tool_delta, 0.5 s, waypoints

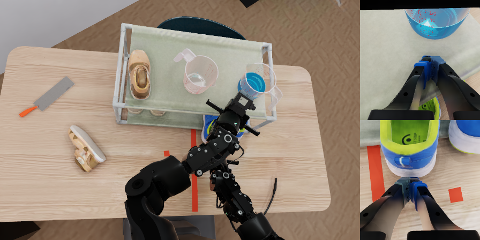R 245 830 141, 8 78 62, 99 2 -14, 0. L 281 663 240, 42 56 71, 86 1 -52, 0. Camera 864, 16 95 27, 99 -17 0

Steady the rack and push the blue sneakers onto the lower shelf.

R522506479500508501500 L489502501499496500500
